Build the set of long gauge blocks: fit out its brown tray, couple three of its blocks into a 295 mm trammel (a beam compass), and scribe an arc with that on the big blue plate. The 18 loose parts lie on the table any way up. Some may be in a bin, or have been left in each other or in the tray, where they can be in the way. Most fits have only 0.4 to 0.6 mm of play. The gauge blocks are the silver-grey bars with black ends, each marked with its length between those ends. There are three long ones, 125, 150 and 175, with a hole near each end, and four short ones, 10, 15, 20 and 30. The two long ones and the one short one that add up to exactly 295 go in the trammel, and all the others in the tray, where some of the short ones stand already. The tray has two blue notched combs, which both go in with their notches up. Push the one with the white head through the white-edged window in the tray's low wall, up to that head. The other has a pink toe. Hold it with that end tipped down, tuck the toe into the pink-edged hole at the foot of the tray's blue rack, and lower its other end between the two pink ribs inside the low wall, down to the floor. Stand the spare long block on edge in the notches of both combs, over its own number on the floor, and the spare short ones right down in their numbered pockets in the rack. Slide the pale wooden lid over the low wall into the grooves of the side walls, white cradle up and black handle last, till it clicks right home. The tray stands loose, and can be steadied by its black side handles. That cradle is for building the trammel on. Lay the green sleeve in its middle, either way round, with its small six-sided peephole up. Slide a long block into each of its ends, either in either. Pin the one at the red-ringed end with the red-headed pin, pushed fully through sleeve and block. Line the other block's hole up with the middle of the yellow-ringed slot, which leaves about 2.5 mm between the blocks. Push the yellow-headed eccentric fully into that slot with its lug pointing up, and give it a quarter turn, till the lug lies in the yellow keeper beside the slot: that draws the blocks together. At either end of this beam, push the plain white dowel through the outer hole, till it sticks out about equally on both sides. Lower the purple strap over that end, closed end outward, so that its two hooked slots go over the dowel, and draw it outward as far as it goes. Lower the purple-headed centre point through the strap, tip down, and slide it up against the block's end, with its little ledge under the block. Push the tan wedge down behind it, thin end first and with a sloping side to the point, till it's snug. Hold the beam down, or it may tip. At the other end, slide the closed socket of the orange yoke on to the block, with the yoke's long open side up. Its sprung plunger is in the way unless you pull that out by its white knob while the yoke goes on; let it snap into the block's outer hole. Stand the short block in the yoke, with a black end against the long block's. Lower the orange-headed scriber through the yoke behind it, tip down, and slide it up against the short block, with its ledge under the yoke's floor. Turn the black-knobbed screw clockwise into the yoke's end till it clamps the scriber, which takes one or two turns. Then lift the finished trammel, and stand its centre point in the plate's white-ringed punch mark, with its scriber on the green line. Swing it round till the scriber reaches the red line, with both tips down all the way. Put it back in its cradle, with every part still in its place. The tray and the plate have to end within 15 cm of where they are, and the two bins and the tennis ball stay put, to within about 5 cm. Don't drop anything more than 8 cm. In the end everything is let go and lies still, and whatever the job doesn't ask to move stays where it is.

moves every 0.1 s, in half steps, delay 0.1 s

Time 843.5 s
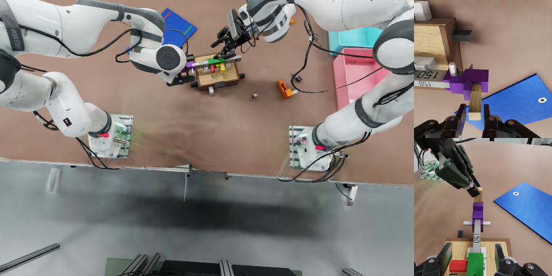C577 R512711395423562485480499598057e624599332 L476715386500586551403511481027e385592316

hold
hold
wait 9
R514504501503498486460 L501478488
R526508504506498472460 L501458476
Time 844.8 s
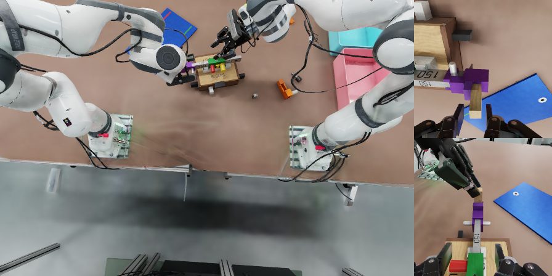C577 R512711395423562485480499598056e624599332 L476715386500586551403511481030e385592315

R538510504507498457460 L500434462496500500472
R540508502509500451462 L493416448494500500472
R540506502509500449477 L490428463480502501474
R542508503511502449488 L485450481466504502491
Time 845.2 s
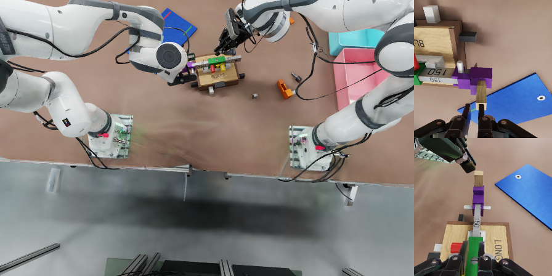C577 R516712396436576487478499598008e624598329 L478708383500586551403512480006e382592313

R547512507509502447500 L482478501454504503500
R547514509509502449500 L485496515448504503500
R545514511509502449500 L489506519444504503500
R543512511507502449498 L499510514444504503498
